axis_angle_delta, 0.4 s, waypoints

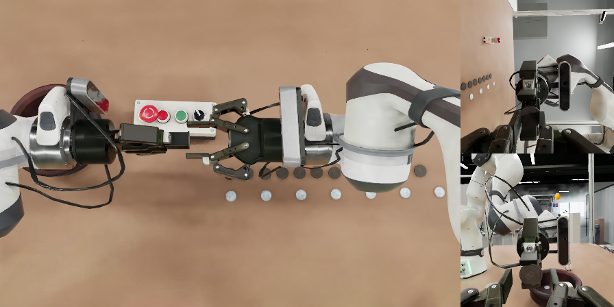R 408 -60 255, -2 100 2, 100 2 -1, 50. L 405 -43 259, 3 -100 0, -1 0 100, 26. Camera 267 -113 892, 18 -2 -98, 2 -100 2

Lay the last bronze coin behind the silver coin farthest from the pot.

right position: 0.0 -0.1 0.3; rotation: -0.32 -0.73 -0.60 0.1; gripper: 1.0
left position: 0.0 0.0 0.0; rotation: -0.05 1.00 -0.03 0.3; gripper: 0.0
